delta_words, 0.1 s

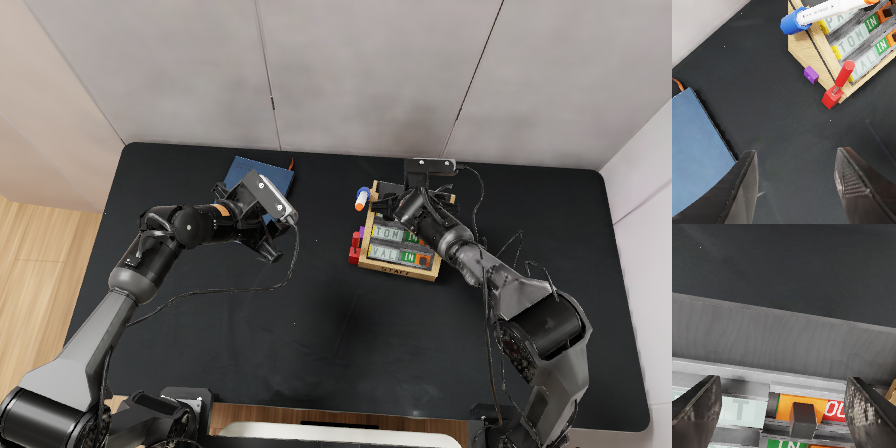R 165 867 437, 13 87 48, 99 -10 -8, 68. L -102 740 347, 49 77 41, 64 0 -77, 43. Camera 1012, 1 91 41, 100 -1 0

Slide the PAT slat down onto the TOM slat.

R right 3 up 33 near 34 tipaway 1 cw 2 tipleft 2 open 1 L right 0 tipaway 0 open 1
